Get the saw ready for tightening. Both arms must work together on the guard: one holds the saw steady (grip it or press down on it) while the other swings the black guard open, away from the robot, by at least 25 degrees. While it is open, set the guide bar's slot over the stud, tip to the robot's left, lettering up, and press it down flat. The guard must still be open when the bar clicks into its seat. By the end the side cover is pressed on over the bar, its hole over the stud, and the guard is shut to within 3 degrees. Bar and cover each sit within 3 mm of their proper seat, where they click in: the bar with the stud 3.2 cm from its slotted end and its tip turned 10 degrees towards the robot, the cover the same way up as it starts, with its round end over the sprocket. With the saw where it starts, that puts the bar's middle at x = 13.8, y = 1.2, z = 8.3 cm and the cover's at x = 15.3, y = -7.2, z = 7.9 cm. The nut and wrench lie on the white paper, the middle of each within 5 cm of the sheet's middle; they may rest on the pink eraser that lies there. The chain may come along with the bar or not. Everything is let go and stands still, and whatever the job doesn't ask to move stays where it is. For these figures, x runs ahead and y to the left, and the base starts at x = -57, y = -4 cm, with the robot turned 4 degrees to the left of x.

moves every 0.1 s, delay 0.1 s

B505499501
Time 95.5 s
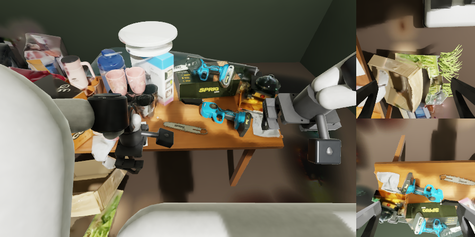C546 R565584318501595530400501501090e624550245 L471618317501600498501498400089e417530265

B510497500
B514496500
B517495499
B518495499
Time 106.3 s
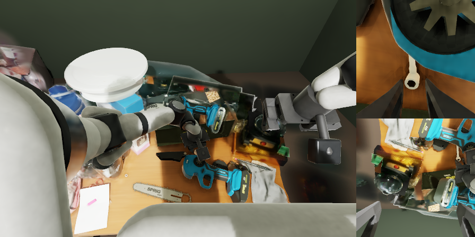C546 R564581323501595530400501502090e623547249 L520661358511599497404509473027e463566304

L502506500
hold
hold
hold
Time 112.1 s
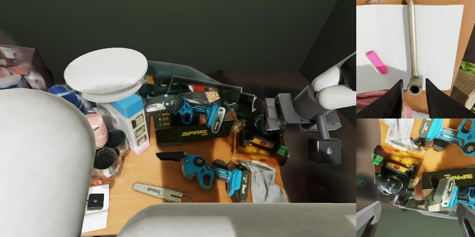C546 R564581323501595530400501502090e623547249 L420661295504600506519505402027e411532257

hold
hold
L501492500
L501483500
L504468503
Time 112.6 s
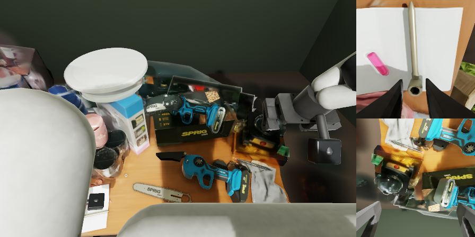C546 R564581323501595530400501502090e623547249 L421660296505600507519506402028e411531256

L504460502499501501500
L514448504498502502500
L521439507498502502500
L529443515499502502500
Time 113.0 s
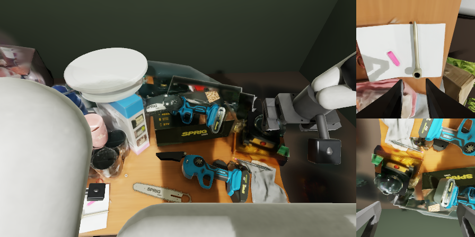C546 R564581323501595530400501502090e623547249 L427643297505600505517504402028e413519251

L530451518499502503500
L542469525499503501500
L550482533499503501500
L558492538499503500500
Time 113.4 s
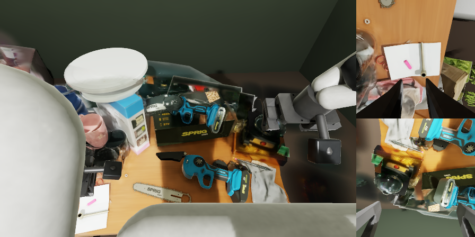C546 R564581323501595530400501502090e623547249 L440627305501600503515503401028e414514249

L567494538498504498500
L566495539498504499500
L565496540498504499500e521531561
L558496539499503500500e528524558
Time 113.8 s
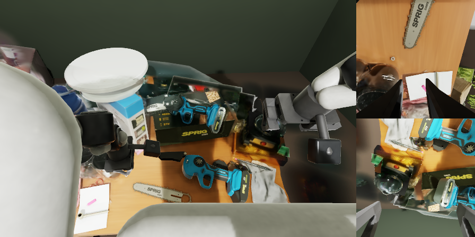C546 R564581323501595530400501502090e623547249 L464625320501600501512501401028e415529268

L556492539500503501500
L542504525
L526514516
L508518505
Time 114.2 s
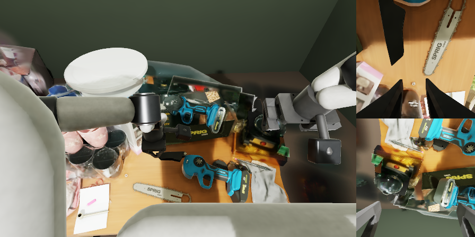C546 R564581323501595530400501502090e623547249 L484625334501600501508501400028e425539286

L501518500
L500509499
L499503501
hold
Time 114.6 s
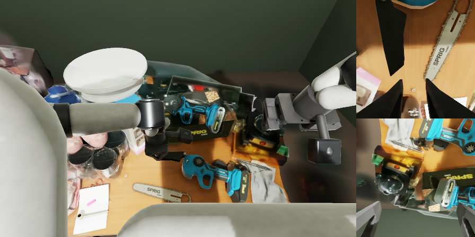C546 R564581323501595530400501502090e623547249 L484631334500600499509499400028e427543288

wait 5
R500500500e500500500
R502501502500501500500e500500500
R504503504499502501500e501500501
R506504506499503501500e501500502
R508503510500505501500e501500502
R509503511500506502500e501500502
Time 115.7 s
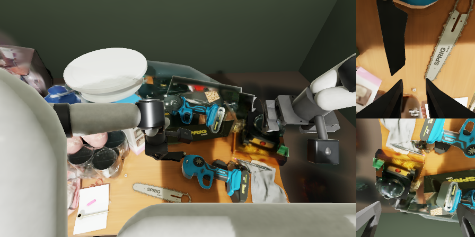C546 R565583323501596528400500504090e623547249 L484631334500600499509499400028e427543288

R511506512499507502500e501500502
R512506514499508502500e502500503
R512506515499508502500e502499504
R513508515499508503500e502500503
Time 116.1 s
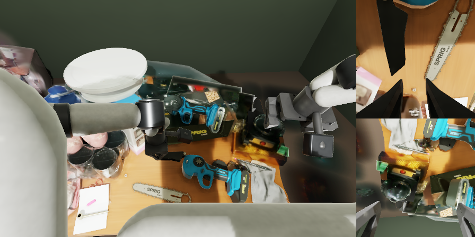C546 R569587328502597525401498513090e624547250 L484631334500600499509499400028e427543288

R514509515499509503500e502501503
R514510515499510503500e502501504
R513510515499509503500e502501505
R512511514499509503500e502501505
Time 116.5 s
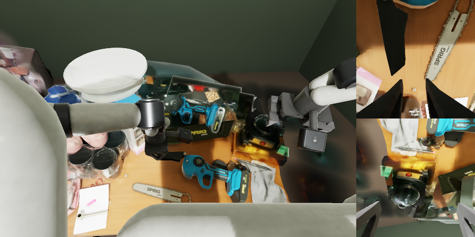C546 R575592333501598521403495525090e624547252 L484631334500600499509499400028e427543288

R511512514499509503500e502501506
R508512513499508503500e502502506
R506512512499507503500e501501506
R502510512500507503500e500500506
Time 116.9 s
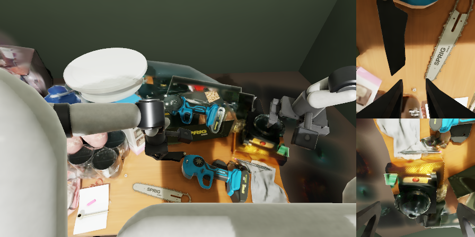C546 R579601336499599515408494538090e625547254 L484631334500600499509499400028e427543288

R502511511500507502500e500500507
R499515507499506502500e500500507
R496515506498505503500e499500507
R495515505499504502500e499500507
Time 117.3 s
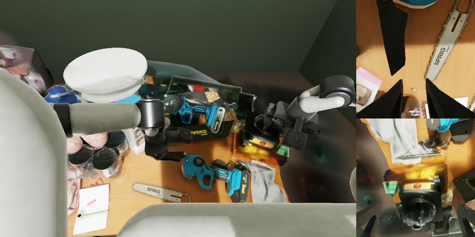C546 R579608338497599511411493546090e625547257 L484631334500600499509499400028e427543288

R493513505500504502500e498499507
R490513502499503501500e498499507
R488515499499502501500e497499508
R487513499500501501500e497498507
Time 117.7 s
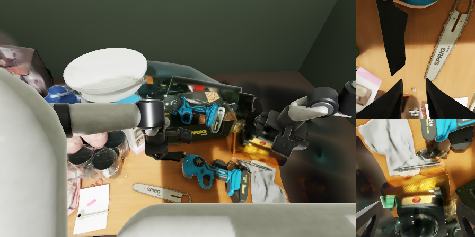C546 R575616336496600506414493550090e624547260 L484631334500600499509499400028e427543288

R486513497499501501500e497497508
R484513495499500500500e496497508
R484511495500499500500e496497507
R483509494501498500500e496496507
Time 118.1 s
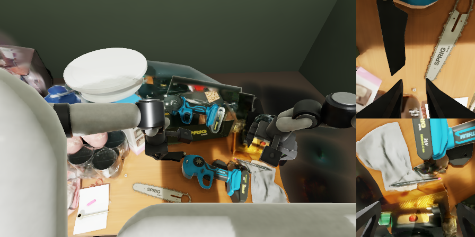C546 R569624332495600502414495550090e623546262 L484631334500600499509499400028e427543288

R485510492501498499500e496496506
R485509490500497499500e496496506
R485508490500497499500e496496506
R487507491501497499500e496496505
